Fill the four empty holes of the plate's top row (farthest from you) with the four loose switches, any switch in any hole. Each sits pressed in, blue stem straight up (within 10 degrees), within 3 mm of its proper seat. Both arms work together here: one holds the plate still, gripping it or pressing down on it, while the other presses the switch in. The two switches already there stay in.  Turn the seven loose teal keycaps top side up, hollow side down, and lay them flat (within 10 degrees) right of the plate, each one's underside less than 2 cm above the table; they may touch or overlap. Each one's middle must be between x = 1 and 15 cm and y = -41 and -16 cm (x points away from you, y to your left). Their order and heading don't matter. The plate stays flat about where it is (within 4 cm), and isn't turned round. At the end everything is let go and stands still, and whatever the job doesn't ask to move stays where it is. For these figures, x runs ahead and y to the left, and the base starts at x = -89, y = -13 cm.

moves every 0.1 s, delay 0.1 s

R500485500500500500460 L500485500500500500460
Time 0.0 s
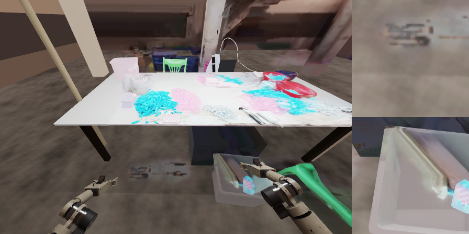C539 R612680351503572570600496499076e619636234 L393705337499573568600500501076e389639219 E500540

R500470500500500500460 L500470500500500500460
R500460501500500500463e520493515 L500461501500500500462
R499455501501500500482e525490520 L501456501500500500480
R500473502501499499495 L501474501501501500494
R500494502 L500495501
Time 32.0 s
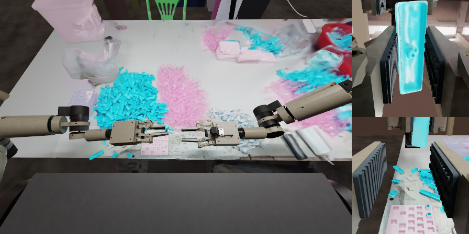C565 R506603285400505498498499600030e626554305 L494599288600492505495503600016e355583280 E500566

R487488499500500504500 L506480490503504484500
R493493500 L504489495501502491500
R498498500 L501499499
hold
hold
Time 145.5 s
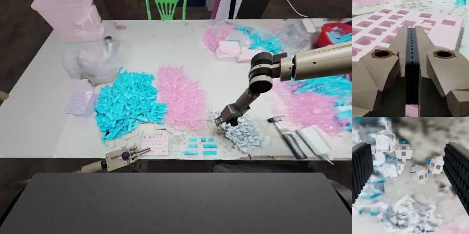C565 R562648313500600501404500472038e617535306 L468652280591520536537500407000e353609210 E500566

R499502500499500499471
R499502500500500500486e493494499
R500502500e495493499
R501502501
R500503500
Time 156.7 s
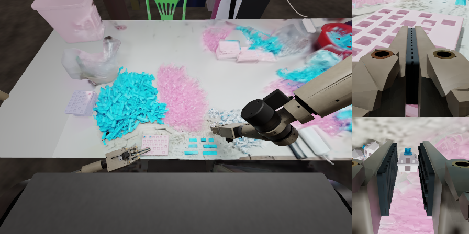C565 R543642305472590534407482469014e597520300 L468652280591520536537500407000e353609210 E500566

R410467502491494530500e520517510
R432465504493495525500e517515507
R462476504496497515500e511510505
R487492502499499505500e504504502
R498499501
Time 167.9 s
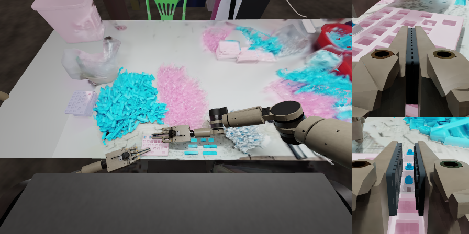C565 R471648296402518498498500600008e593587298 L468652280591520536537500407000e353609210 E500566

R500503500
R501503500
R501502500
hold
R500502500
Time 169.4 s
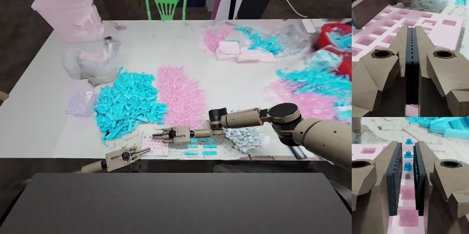C565 R471651296402518498498500600008e592588297 L468652280591520536537500407000e353609210 E500566

R500500500
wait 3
R500498500
R500495500
R500493500
R500493500
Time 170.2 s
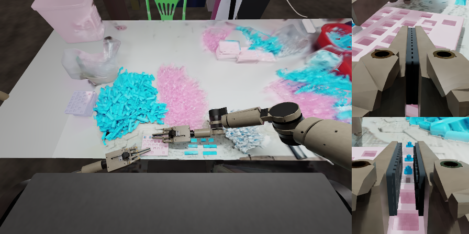C565 R471649296402518498498500600008e593588298 L468652280591520536537500407000e353609210 E500566

R500492500501500500513
R500491500500500500513
R500495501500500500509
hold
hold
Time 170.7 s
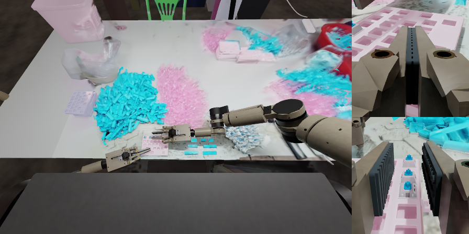C565 R471646296402519498498500600019e594585299 L468652280591520536537500407000e353609210 E500566

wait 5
R500499502498501500500e500498501
R500494510495502498500e500488506
R502488519490504494500e502475511
R505482525486508491500e504462515
R510479528482510490500e503452515
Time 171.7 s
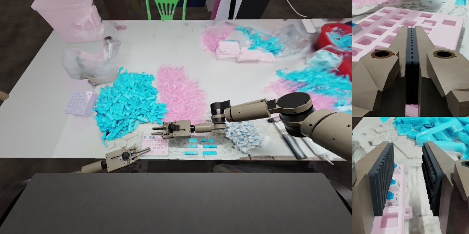C565 R472642302403525501504512599019e595577302 L468652280591520536537500407000e353609210 E500566

R517480528479512488500e504443513
R524481526478516485500e504437509
R532482523476519484500e505433503
R541484519476522484500e505431497
R549486514477525483500e505431490
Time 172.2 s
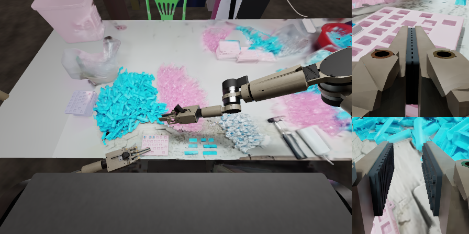C565 R485632316416553512541547578019e597545306 L468652280591520536537500407000e353609210 E500566

R554487509478526484500e505435484
R554487504481526485500e505442480
R551488500485525487500e504452479
R543489497488522491500e501459479
R535493497491518493500e501470482
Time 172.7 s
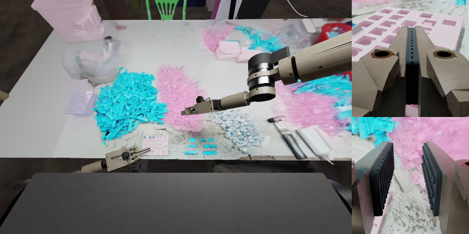C565 R516625318446581522584549523020e600514298 L468652280591520536537500407000e353609210 E500566

R521496498495511496500e500483489
R507498499499503499500e500495497
hold
hold
hold
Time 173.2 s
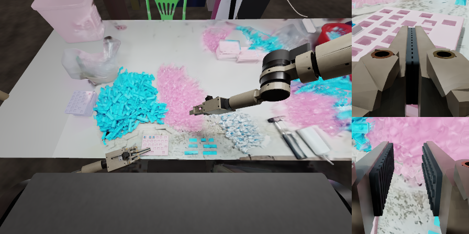C565 R521624317451584524587547513020e600507294 L468652280591520536537500407000e353609210 E500566

hold
hold
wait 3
R503503501498503499500e499501501
R512511504494511497500e496502501
R522520506489521495500e492503501
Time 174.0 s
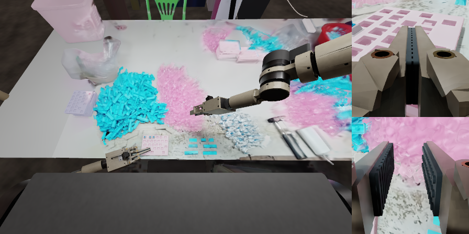C565 R523626318454585524588546507020e599508294 L468652280591520536537500407000e353609210 E500566

R531526506485530494500e490505501
R537528504483536493500e488505501
R540528500483541492500e486506501
R540526497483544492500e485507501
R534521494485544493500e485507500
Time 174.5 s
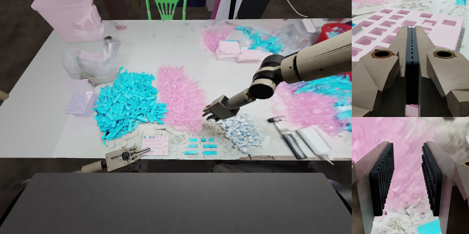C565 R542640319480596518573526437020e593510295 L468652280591520536537500407000e353609210 E500566

R529516491487542493500e486506500
R522512490489538495500e488506500
R515508492491532496500e490505499
R509505493493524497500e491504500
R504503496497513498500e495503500
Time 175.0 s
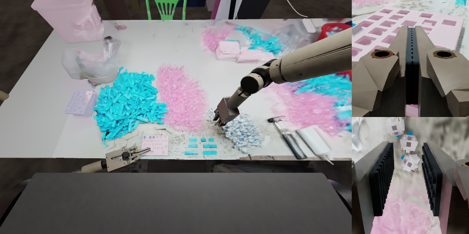C565 R554647314498600502512502401020e587513294 L468652280591520536537500407000e353609210 E500566

R502501499499504499500e498501500
hold
hold
hold
hold
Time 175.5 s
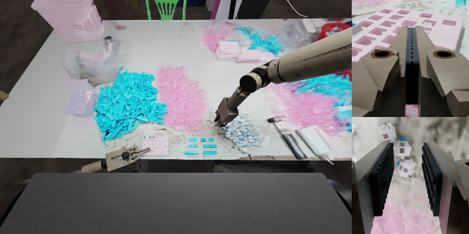C565 R555647314500600500505500400020e586514294 L468652280591520536537500407000e353609210 E500566

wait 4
R500501500500500500480
R500502500500500500480
R500503500500500500490
R499503500
R499503500
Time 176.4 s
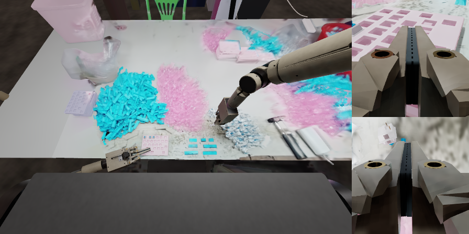C565 R555648314500600500505500400000e586514294 L468652280591520536537500407000e353609210 E500566

hold
R500502500
R500502500
R500502500
R500503500
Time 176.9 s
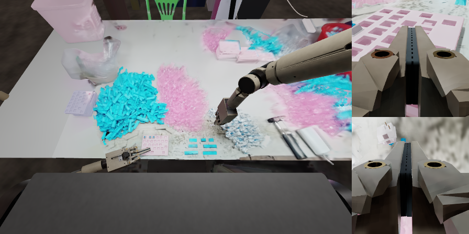C565 R555649314500600500505500400000e585515295 L468652280591520536537500407000e353609210 E500566

R500503500
hold
R500502500
R500503500
R500503500
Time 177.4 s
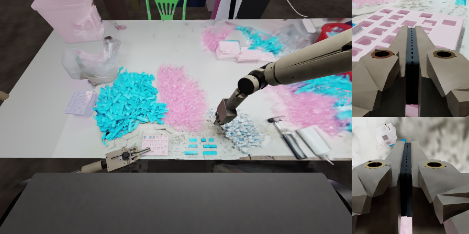C565 R555650314500600500505500400000e585516295 L468652280591520536537500407000e353609210 E500566

R500502500
R499502500
hold
R500502500
hold
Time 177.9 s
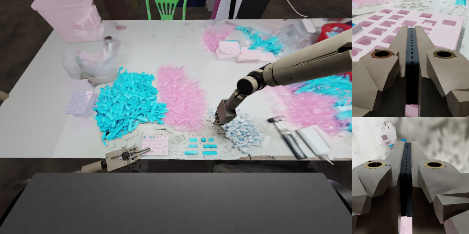C565 R555651314500600500505500400000e585517295 L468652280591520536537500407000e353609210 E500566

R500502500
hold
R500502500
hold
R500502500
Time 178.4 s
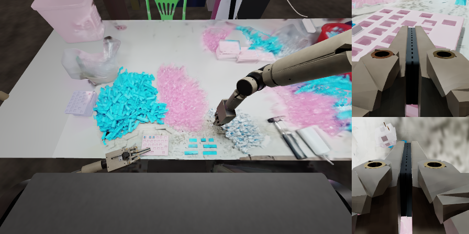C565 R555652314500600500505500400000e585518296 L468652280591520536537500407000e353609210 E500566

hold
R500502500
hold
R500502499
hold
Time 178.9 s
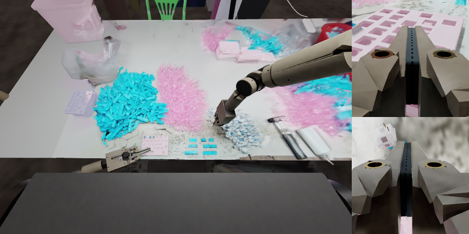C565 R555653314500600500505500400000e585518296 L468652280591520536537500407000e353609210 E500566

R500500500
hold
R500499500
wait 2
R500501500
hold
R501501497
R501501495
R502501494
R502500494
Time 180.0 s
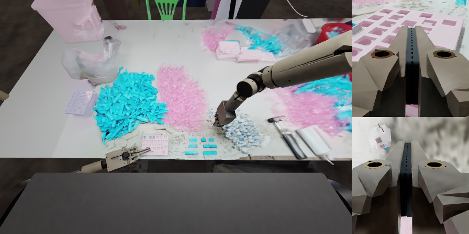C565 R555653313499600500505500400000e585518296 L468652280591520536537500407000e353609210 E500566

R502500494
R502501495
R502501495
R502500494
R502500494
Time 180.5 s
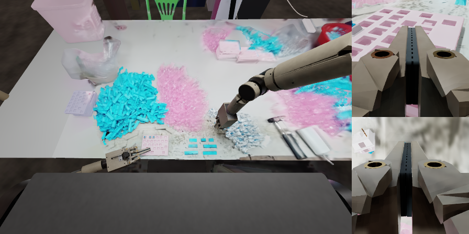C565 R556653310500600500505500400000e584517295 L468652280591520536537500407000e353609210 E500566

R502501494
R501501497
hold
R500497499
R500493499
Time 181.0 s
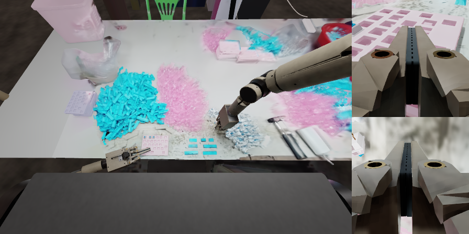C565 R557653308500600500505500400000e586516295 L468652280591520536537500407000e353609210 E500566

R501495501500500505523
R503497501500500509523
R504498500499500509518
R503499501499501508500
R503499500500501507500
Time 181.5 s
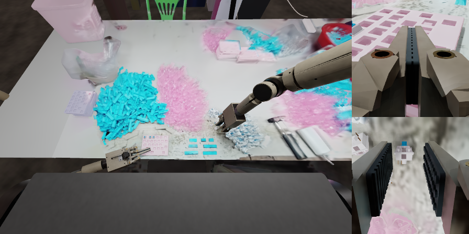C565 R558650309487599500505500400022e599515298 L468652280591520536537500407000e353609210 E500566

R503499500500500507500
R503499500499500506500
R502499500499500506500
R502499501500500505500
R502499500500500505500
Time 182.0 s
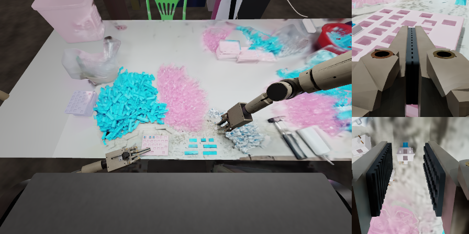C565 R559649309476597499505500400022e612518300 L468652280591520536537500407000e353609210 E500566

R501500500500500504500
R502500500499500503500
R502499500499500504500
R502499501500500504500
R502500500500500504500
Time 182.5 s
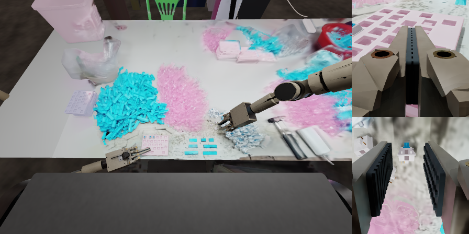C565 R560649309469595499505500400022e622521300 L468652280591520536537500407000e353609210 E500566

R501500500500500505500
R502499500500500505500
R502499500499500504500
R502500500499500504500
hold
